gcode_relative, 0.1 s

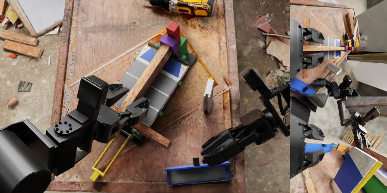R 253 -98 65, -17 97 -20, 47 -10 -88, 41. L 434 16 125, 48 -57 -67, -76 -65 0, 40. Camera 141 -52 849, 36 5 -93, -29 -94 -17

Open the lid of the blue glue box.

T1 G91 G1 X-1.2 Y-0.1 Z0.7 A-0.6 B-3.9 C0.1 S42.2
T2 G91 G1 X0.0 Y0.0 Z0.0 A0.0 B0.0 C0.0 S40.0
